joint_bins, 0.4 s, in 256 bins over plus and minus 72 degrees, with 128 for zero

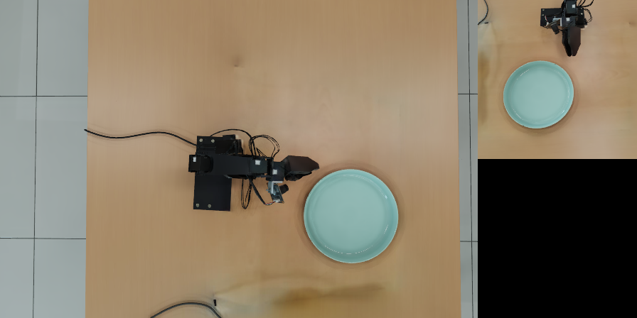R joints 91 -55 73 -3 -247, -5 -108 61, -5 -90 -43, -38 42 -83, 18. Camera 0 0 706, 2 3 -100, 0 -100 -3

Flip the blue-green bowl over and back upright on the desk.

139 140 117 141 105 55
